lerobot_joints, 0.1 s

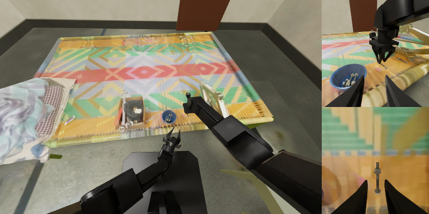R joints -22 16 37 -60 -33 -15 65, 544 -198 30, 10 2 -99, 10 -99 -1, 27. L joints -4 -2 -61 64 17 31 34, 389 -88 101, 90 -44 0, -44 -90 0, 34. Torso joints 120. Base. Camera 216 25 699, 48 -4 -87, -3 -100 3
{"right_j1.pos": -22.2, "right_j2.pos": 16.2, "right_j3.pos": 36.6, "right_j4.pos": -60.5, "right_j5.pos": -32.6, "right_j6.pos": -15.3, "right_j7.pos": 65.2, "right_grip.pos": 27, "left_j1.pos": -3.7, "left_j2.pos": -1.6, "left_j3.pos": -61.0, "left_j4.pos": 64.3, "left_j5.pos": 16.8, "left_j6.pos": 30.9, "left_j7.pos": 34.4, "left_grip.pos": 34, "t1.pos": 120.0, "forward.pos": 0.0, "left.pos": 0.0, "turn_left.pos": 0.0}

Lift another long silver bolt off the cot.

{"right_j1.pos": -22.7, "right_j2.pos": 15.7, "right_j3.pos": 36.7, "right_j4.pos": -57.6, "right_j5.pos": -32.8, "right_j6.pos": -14.4, "right_j7.pos": 63.5, "right_grip.pos": 28, "left_j1.pos": -3.7, "left_j2.pos": -1.6, "left_j3.pos": -61.0, "left_j4.pos": 64.3, "left_j5.pos": 16.8, "left_j6.pos": 30.9, "left_j7.pos": 34.4, "left_grip.pos": 35, "t1.pos": 120.0, "forward.pos": 0.0, "left.pos": 0.0, "turn_left.pos": 0.0}
